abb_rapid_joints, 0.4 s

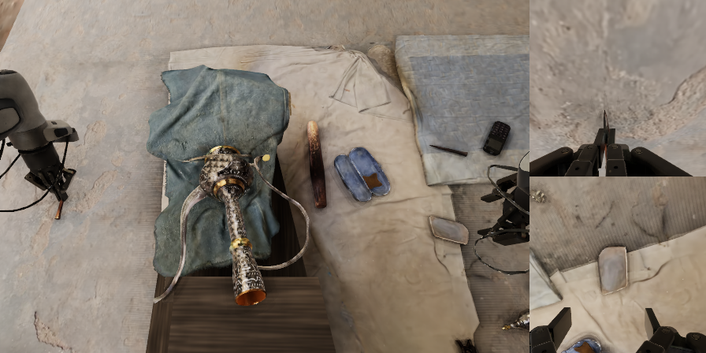R joints -14 -6 -18 -150 16 139 64, 369 -668 149, 5 20 -98, -95 32 1, 78. L joints 15 38 -23 -109 10 112 -17, 467 404 28, -52 -1 -86, 4 -100 -1, 7. Camera 165 -211 872, 39 4 -92, 1 -100 -4
T_ROB_R: MoveAbsJ [-14.5,-6.3,-18.0,-149.7,15.7,138.9,63.7], vmax, fine, tool0;
T_ROB_R: g_MoveTo 78.4;
T_ROB_L: MoveAbsJ [14.8,37.8,-23.3,-109.4,10.3,112.5,-17.0], vmax, fine, tool0;
T_ROB_L: g_MoveTo 7.1;

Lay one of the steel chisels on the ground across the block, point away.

T_ROB_R: MoveAbsJ [-15.6,-1.4,-19.9,-149.7,19.8,143.3,56.4], vmax, fine, tool0;
T_ROB_R: g_MoveTo 78.8;
T_ROB_L: MoveAbsJ [14.3,39.1,-23.2,-108.5,11.1,113.6,-15.6], vmax, fine, tool0;
T_ROB_L: g_MoveTo 0.0;
